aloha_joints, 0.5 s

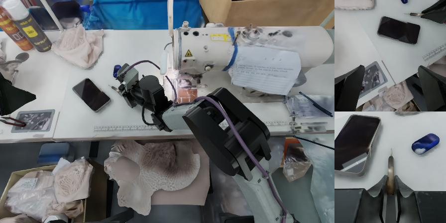R joints 38 141 80 50 -16 -3, 463 171 18, 57 80 -19, 82 -58 0, 11. L joints 37 93 83 -51 50 53, 356 383 204, 71 -42 -57, -50 -87 2, 87. Camera 99 16 569, 44 -3 -90, -3 -100 1
[0.653, 1.621, 1.441, -0.896, 0.868, 0.933, 1.00, 0.661, 2.458, 1.399, 0.865, -0.283, -0.054, 0.13]

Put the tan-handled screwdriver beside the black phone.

[0.653, 1.621, 1.441, -0.896, 0.868, 0.933, 1.00, 0.680, 2.511, 1.450, 0.904, -0.241, -0.049, 0.00]
